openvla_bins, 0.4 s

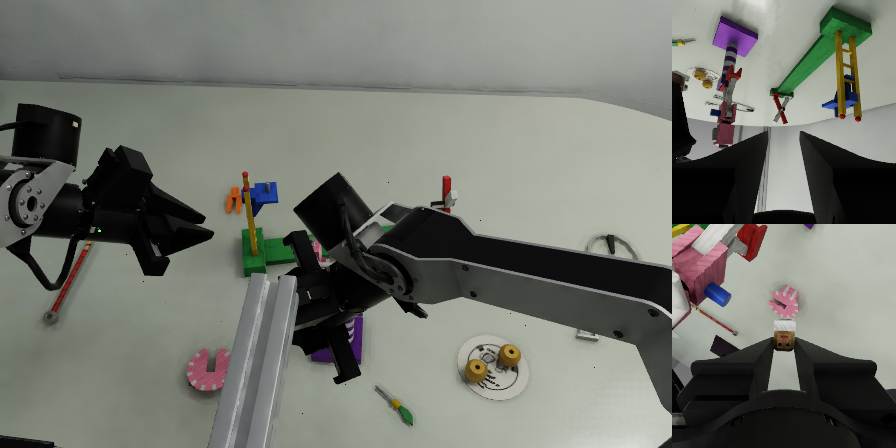R -64 121 621, -58 44 68, 36 89 -27, 19. L -165 3 646, 71 11 69, -50 -62 61, 28. Camera 708, 0 -67 -75

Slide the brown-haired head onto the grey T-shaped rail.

133 108 111 114 110 178 0 157 134 125 136 178 154 97
